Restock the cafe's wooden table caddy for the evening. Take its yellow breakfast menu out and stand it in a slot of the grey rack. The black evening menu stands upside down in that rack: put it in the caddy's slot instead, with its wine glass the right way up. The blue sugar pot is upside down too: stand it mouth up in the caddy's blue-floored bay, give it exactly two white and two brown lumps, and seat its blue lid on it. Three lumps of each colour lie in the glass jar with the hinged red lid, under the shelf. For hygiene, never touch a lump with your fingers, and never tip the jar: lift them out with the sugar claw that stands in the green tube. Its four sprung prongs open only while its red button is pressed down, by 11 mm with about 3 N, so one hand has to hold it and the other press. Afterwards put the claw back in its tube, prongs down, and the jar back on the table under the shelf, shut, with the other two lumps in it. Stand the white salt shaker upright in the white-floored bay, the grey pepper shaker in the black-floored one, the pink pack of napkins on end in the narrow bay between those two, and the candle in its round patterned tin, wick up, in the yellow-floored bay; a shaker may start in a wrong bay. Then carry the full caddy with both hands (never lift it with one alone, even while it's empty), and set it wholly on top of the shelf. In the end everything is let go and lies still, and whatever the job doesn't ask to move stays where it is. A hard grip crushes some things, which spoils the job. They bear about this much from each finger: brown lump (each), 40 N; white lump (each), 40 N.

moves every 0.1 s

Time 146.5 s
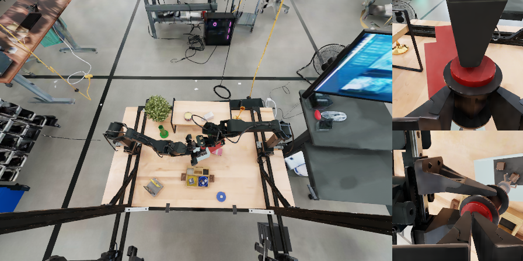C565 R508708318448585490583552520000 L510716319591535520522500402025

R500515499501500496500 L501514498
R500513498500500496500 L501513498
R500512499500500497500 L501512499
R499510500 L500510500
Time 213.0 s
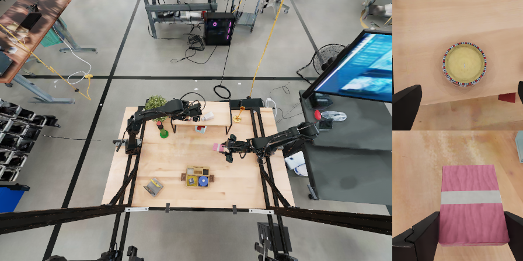C565 R539740327426564521527500596050 L484700367509587549599498485079

R500468500
R500473500
R500476500
R499486500
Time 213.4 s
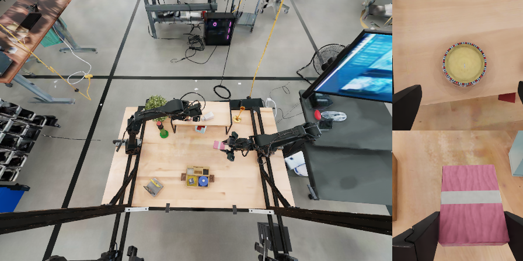C565 R539730327426564521527500596050 L484700367509587549599498485079

R500495499
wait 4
R499500499
R495499496496501499490
R491498492491502497490
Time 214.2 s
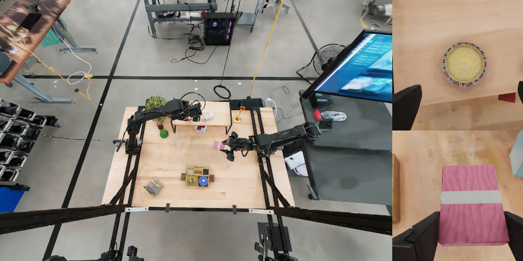C565 R538728326427565520528503596050 L484700367509587549599498485079

R485496487486503495490
R482497483482503493490
R479498480479505491490
R477499476476507489490
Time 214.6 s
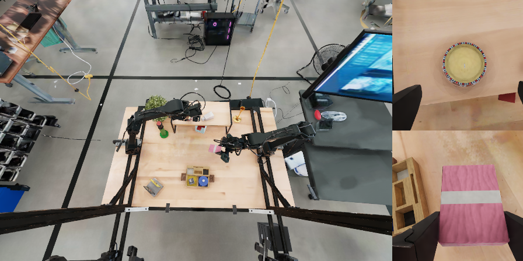C565 R531728319435576506536523591050 L484700367509587549599498485079

R475500474473510487490
R473501473472512485490
R473504473471513482490
R473504472471515480490
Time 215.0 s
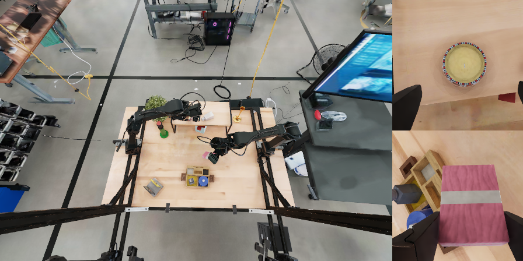C565 R520729308453587484558544569050 L484700367509587549599498485079

R474506473472517478490
R475507474473518476490
R476508475474518476490
R479508478476518475490
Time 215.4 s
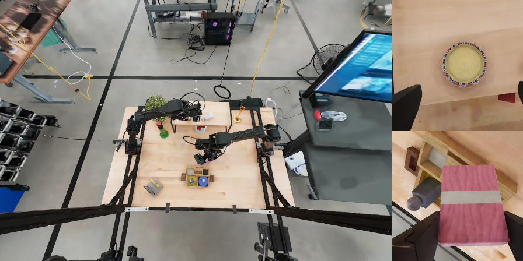C565 R511732298475589462586539534050 L484700367509587549599498485079

R481509480478518475490
R483508483480517476490
R486508485483515478490
R488507487486513481490
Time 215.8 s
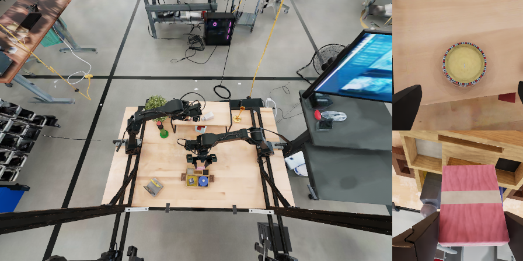C565 R505736291491582443599514505050 L484700367509587549599498485079

R490506491489511484490
R493503494492508488490
R496502497496504493490
R498501498498501498490
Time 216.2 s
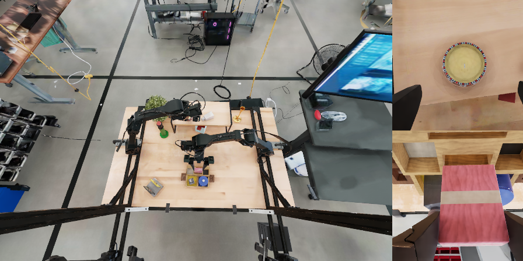C565 R502737289497578437600500495050 L484700367509587549599498485079

hold
hold
hold
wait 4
R500504499500500499490
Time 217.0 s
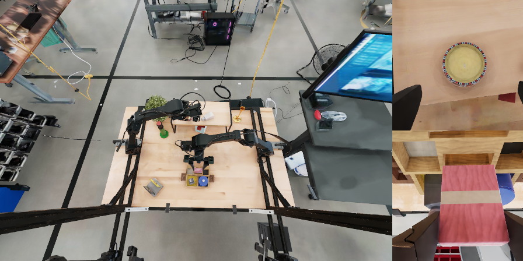C565 R502737289497577437600500495050 L484700367509587549599498485079

R500510499501501499490
R500510499
R500508499
R499505500
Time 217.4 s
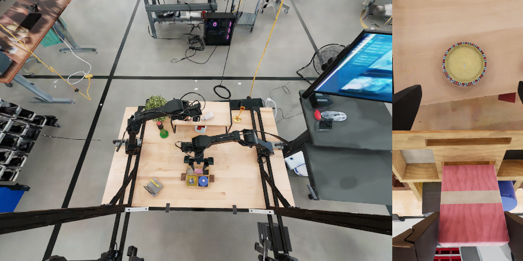C565 R502741288497578437600499494050 L484700367509587549599498485079

R500507499
R500508499
R500509500
R500506500
